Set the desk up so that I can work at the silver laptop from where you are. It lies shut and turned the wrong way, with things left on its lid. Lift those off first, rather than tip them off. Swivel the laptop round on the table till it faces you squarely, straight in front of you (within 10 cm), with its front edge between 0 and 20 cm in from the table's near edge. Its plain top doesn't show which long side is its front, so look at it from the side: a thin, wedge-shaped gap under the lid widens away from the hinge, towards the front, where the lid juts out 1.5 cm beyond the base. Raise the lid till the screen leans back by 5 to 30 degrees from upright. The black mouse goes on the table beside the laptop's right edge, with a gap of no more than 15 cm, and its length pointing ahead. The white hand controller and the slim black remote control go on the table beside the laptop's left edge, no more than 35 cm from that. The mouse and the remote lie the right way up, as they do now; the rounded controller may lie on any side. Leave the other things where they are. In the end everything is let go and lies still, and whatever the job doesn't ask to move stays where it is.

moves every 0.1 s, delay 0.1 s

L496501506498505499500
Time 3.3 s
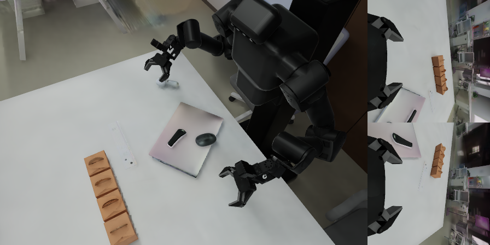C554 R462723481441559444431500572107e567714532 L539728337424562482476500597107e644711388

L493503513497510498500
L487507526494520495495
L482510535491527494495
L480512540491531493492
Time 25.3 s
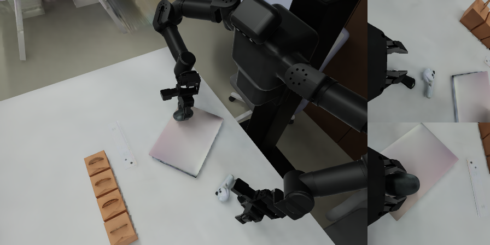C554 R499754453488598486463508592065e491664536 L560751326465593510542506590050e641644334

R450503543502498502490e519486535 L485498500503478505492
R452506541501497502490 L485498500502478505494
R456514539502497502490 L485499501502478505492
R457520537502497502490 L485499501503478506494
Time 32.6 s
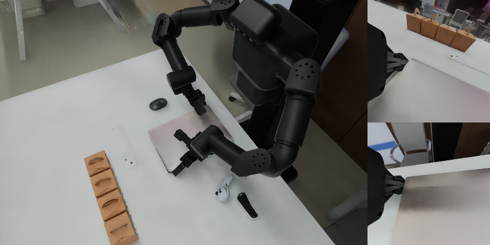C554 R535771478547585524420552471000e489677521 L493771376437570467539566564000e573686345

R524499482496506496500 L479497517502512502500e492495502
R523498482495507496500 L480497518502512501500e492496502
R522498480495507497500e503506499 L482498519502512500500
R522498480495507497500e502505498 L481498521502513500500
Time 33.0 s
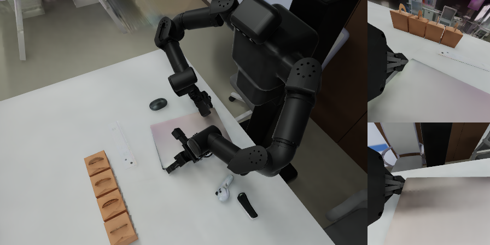C554 R545771473553583516420555476000e492682522 L486770380432570478549565558000e570683346

R519499479495506498500 L482499521502513500500
R518499479495507498500 L483498521502512500500
R517498478494507498500 L485498521502511499500
R515499478494507499500 L487498521502511499500
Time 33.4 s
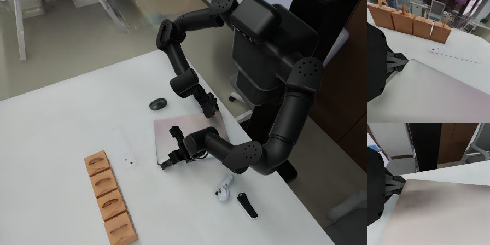C554 R552771468556583508420556480000e494685522 L480770385431572490558564550000e566680347

R514498479495506499500 L488498521502511500500
R513498480495505499500 L489498520502510500500
R508498483496504499500 L492499517502507500500
R504498486497503499500 L495499514502505500500
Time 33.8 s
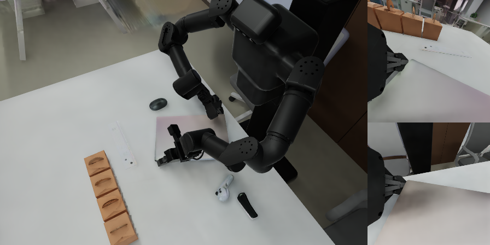C554 R558771463557582502420557483000e496688522 L475770388431572498564563544000e563678347

R501498489497502500500 L498499512501504500500
R499499490498502501500 L500499511
R498498491 L500499511e501504501
R497498492 L501499511
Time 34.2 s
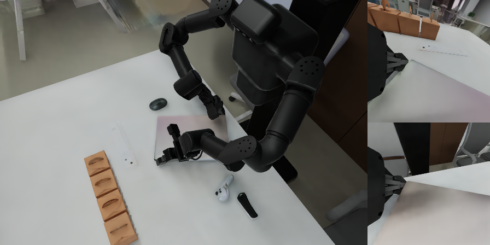C554 R559770462558582501420557484000e496688522 L475770389431572499565563542000e562677348

R497499492 L501500510
R497499493 L501500509
R497499493 L501500509
R497499493 L502500509
R498499490497502500500 L500500510502502500500
R500499488497502500500 L499500512502504500500
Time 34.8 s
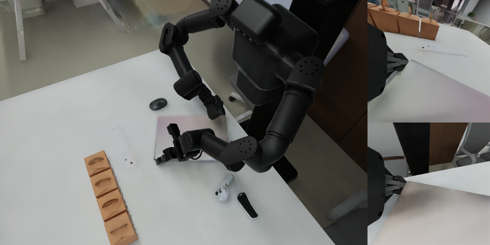C554 R559770462558581500420557484000e496689522 L475770389431572499565563542000e562678348

R504499483496504500500 L496500515502507499500
R506499478496505500500 L494500517501508499500
R507499476495506500500 L493500518501509499500
R506498475495506500500 L493500518501510499500
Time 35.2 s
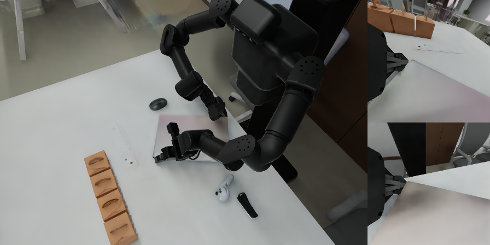C554 R562771458559581495420558486000e498691521 L472770393432573506569562537000e561677349

R507498474495507500500 L493500519501510499500
R507498472494507501500 L493500521501511499500
R506499472494508501500 L493500522501512499500
R506498471494508501500 L493500522501512499500
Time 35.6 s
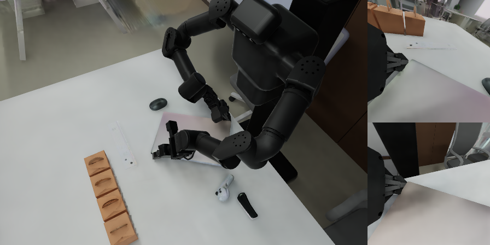C554 R567770450558580487419557489000e500694521 L469770398434574516575561527000e557675351

R505497470494508501500 L494500524501512499500
R505498469494508501500 L495500525501512499500
R503498468495508501500e513514496 L496501526501513498500
R502498468495509502500e514515496 L496501526501513498500e494505510
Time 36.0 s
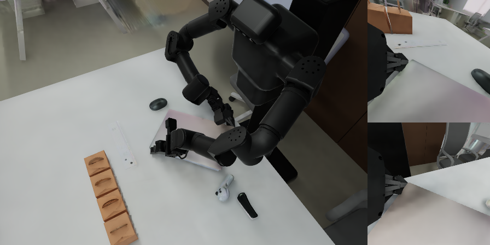C554 R571770441556579477418556493000e503698519 L466770406439575526579559516000e554675354

R500498467494509502500 L497501526500513499500e495507510
R499499467494509502500 L499501527501512499500
R497499467495509503500 L500501528501513498500
R495499467495509503500 L501502527501513498500
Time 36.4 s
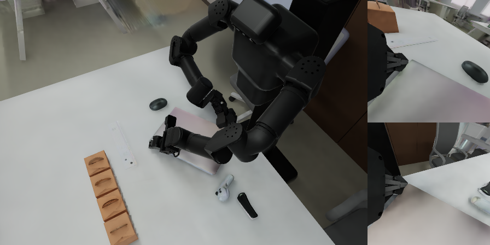C554 R573770431552579467416554498000e508703517 L464769414445576536581558502000e551676358

R494498467495509503500 L502502526500513498500
R493498468495509503500 L503502525500513498500
R491499467495509504500 L504502526500513498500e496509512
R489499468495509504500 L505502525500512499500e498511512
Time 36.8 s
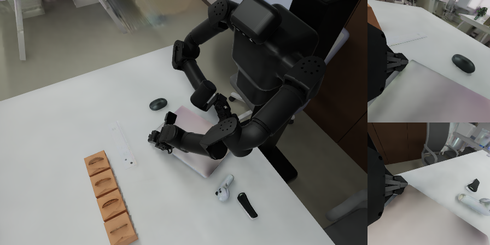C554 R574770420546578458415552504000e511706514 L463769422454577544582556487000e548676363

R488499468495509504500e513510492 L506502526501511498500
R486499468496509504500e513510492 L508502526500513498500
R486499469496509504500 L508502524500512498500
R484499471496509505500 L509504522500511498500
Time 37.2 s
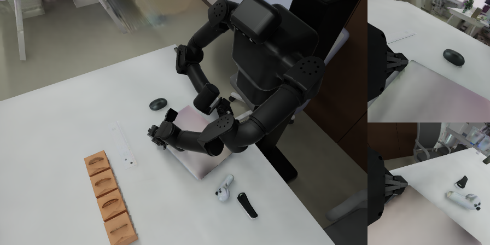C554 R572769410539577450414550509000e516710511 L464769430462577550579555475000e546679368

R484499474496508505500 L510504521500510497500e499512513
R483499475497507505500 L511504520500508497500e501513512
R482500477497506505500 L511503521502506496500
R481499477497506506500 L511502521502506496500
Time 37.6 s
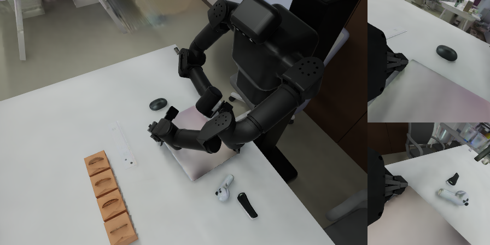C554 R570769402532577445412546513000e518712507 L466769436470579554578553467000e545681373

R485499482497506505500 L507501515502506497500
R489498485497505505500 L504501509502505497500
R496498493499504503500 L498501500501502498500
R501497498499503502500 L494500494
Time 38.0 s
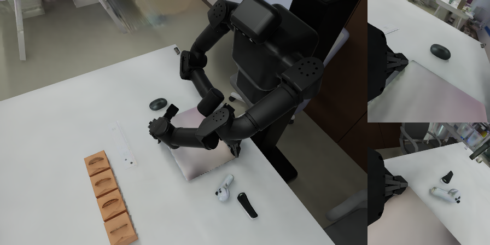C554 R569769397526577441411542516000e520713505 L467769439476578557578551463000e544683378

R500498500 L495500494e502506505
L496501496
L499501499
L499502497
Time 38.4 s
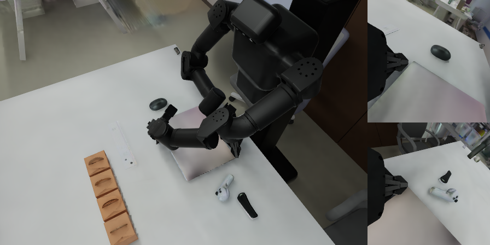C554 R569768397524576440411541517000e521713505 L466769438476578558578551463000e544684380

L499502497
L499502497
hold
hold
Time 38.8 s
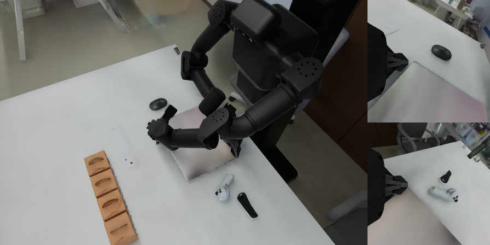C554 R569768397524576440410541517000e520713506 L466769438476578557578551463000e544683378

hold
R501490500 L500491496
R502480501 L501482493
R500470506499504498514 L503467484501498500500
R495466511498508496507 L507458478502495500500
R489479524496517492510 L519461466504486498500e536489436
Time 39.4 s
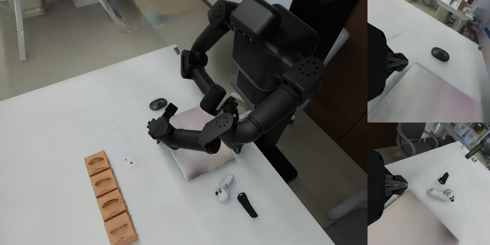C554 R569758400522576439412543522007e522712513 L468759432474578557580550467000e550680366

R483493532494525489505e528495569 L530469461507479496500e551497435
R483503542495527486514e536489576 L539476459509476495500
R485502542494527486512 L540476460509476495500
R482503543495528487517 L540477458509475495514
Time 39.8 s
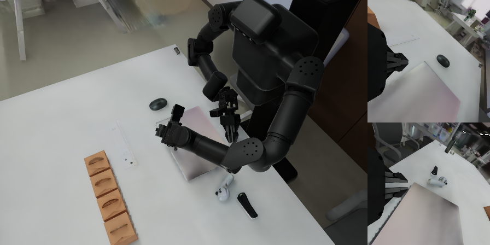C554 R560756413508566426434559546019e531708535 L481748415461575554589546501000e569676344

R484504543495527486512 L540478457509475495506
R483504542494527486517 L541480457509475494507e565495475
R483504542495528487512 L540482456508475494500e565494481
R483505542496527487517 L540485457509475495516
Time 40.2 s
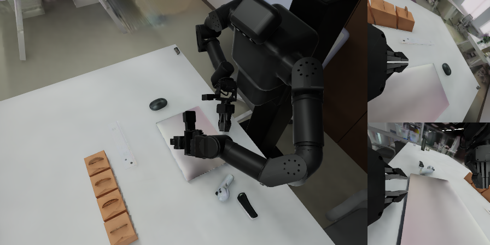C554 R552757430489559420468574560039e542699554 L497740397448573546585536539007e594672332

R483505542495527487511 L541486456508475495514
R481506542495527487516e529480520 L542489454508474494529
R483506542495527487511e529481517 L542490454508474495523
R482505540496526488515 L543493453507474495536
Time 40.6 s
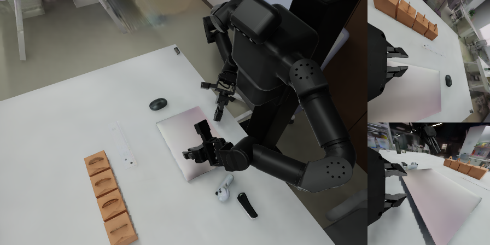C554 R544758446469557424507581558057e551691562 L513736379439572533566523571037e617663329

R484503537496524489511 L543493454507475494525
R488501525496517493510 L542493454508475494536
R493500515498511496505 L542493453508474495525
R495500507499505498500 L541494455507475495533
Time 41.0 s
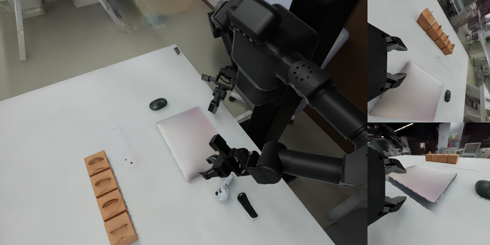C554 R539759457457558431530581550069e556686565 L530732360435574519537509593078e636650332

R497499501 L539495459507477494522
R497499499 L527496471505484496520e517473511
R498499499 L517497480502490498510e508479507
R498499499 L509500491501496499505
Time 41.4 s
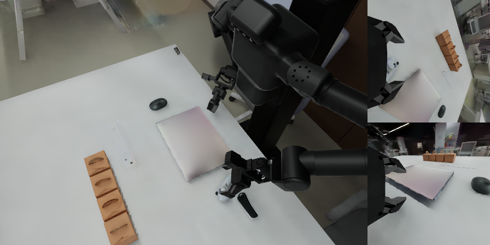C554 R539759458456558431532581549069e557686565 L541730348436576509514500599104e646641337

R498499499 L504501496
hold
hold
hold
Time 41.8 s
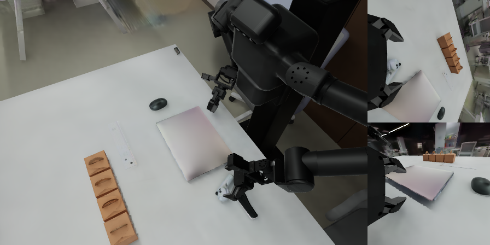C554 R539759458456558431532582549069e556686565 L542731347436576508513500599105e646639338

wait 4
R496505499
R492511497
R484516495
R479518493
R478511492
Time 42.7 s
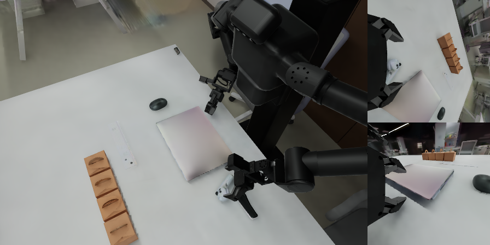C554 R534764456457558431532581548069e555688564 L542731347436576508513500599105e646639338

R481503492
R487501495
R491501497
R496501499
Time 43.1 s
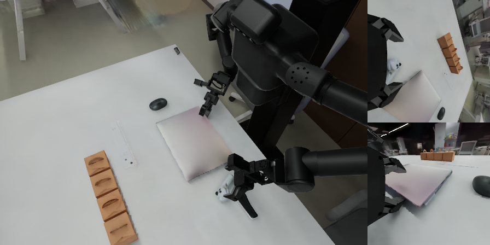C554 R528765453456558431532582548069e553691562 L542731347436576508513500599105e646639338

hold
R500497500
R500493500
R497479499
